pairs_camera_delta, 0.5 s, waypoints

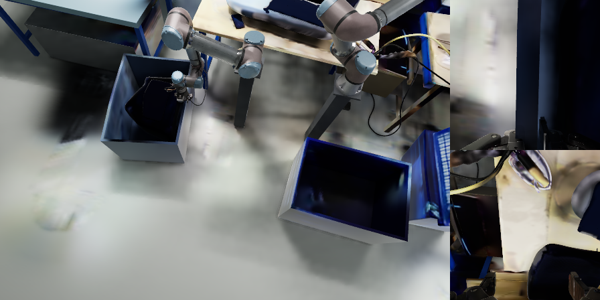R 911 -865 1391, 9 -6 99, -97 -25 7, 87. L -290 -361 1956, 2 31 95, -100 -8 5, 21. Camera 2044, 3 -40 -92

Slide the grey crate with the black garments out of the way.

R: grip=+1 | L: position x=-21 y=+0 z=-4 rotation rx=-0.3 ry=-0.4 rz=+0.7 grip=-21
